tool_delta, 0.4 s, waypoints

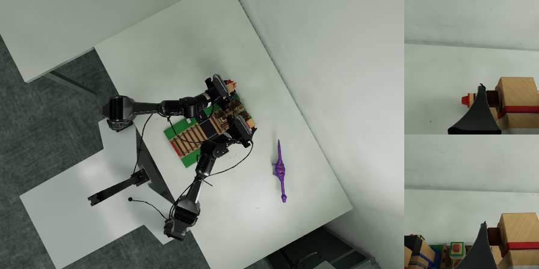R 199 1052 89, 73 50 47, 54 1 -84, 57. L 112 1050 233, 70 57 43, 52 0 -85, 58. Camera 1331, 0 100 4, 100 0 0

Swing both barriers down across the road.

R385501405499475501459 L377499413501474499459
